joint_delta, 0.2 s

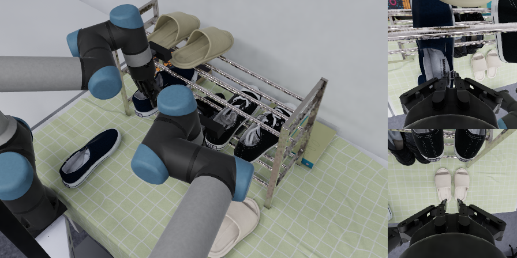R joints -164 -111 125 -108 -99 16, 303 -109 261, 10 -13 -99, 0 -99 13, 28. L joints -210 -99 117 -114 -98 -23, 426 165 261, 3 -18 -98, -13 -98 17, 10. Camera -90 -412 1065, 49 40 -78, 63 -78 0

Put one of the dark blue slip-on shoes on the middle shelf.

R500500500500500500501 L510521482497498510490
